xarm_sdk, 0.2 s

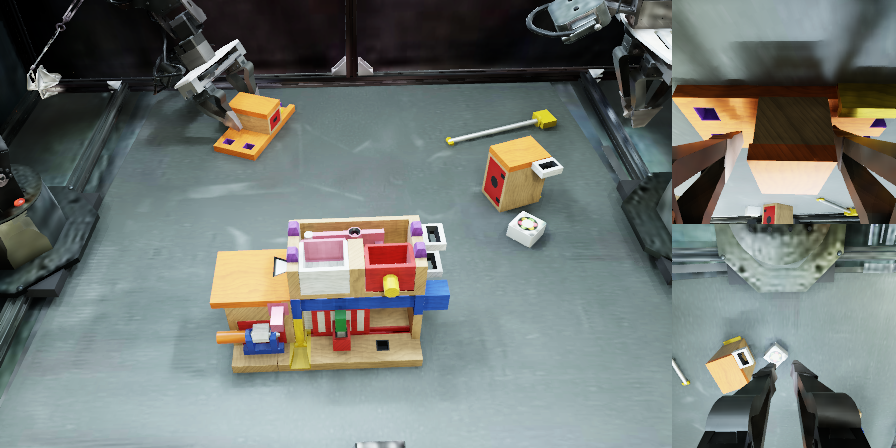R -3 -311 210, 0 0 -100, -100 1 0, 11. L 284 183 31, -21 -46 -86, 93 -38 -2, 60. Camera -562 8 586, 72 3 -70, 1 -100 -3
right.set_servo_cartesian([-2.9, -311.3, 210.2, -179.9, 0.2, -90.7])
right.set_gripper_position(148)
left.set_servo_cartesian([283.8, 183.0, 31.1, -178.6, 30.2, 68.5])
left.set_gripper_position(845)

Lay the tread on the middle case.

right.set_servo_cartesian([-2.8, -311.4, 210.3, -179.9, 0.1, -90.7])
right.set_gripper_position(137)
left.set_servo_cartesian([289.4, 179.7, 33.2, -179.5, 30.1, 68.6])
left.set_gripper_position(848)
